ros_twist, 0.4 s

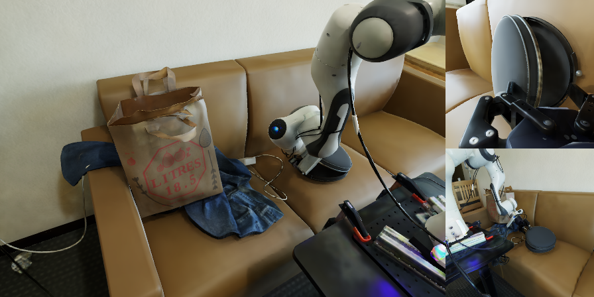R 498 -110 103, 4 -73 -68, -1 68 -73, 82. Camera 32 617 802, 64 -39 -67, -47 -88 6

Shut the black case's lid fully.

twist: {linear: {x: -0.020, y: 0.019, z: -0.073}, angular: {x: -0.20, y: 0.14, z: 0.09}}
gripper: {position: 0.082}
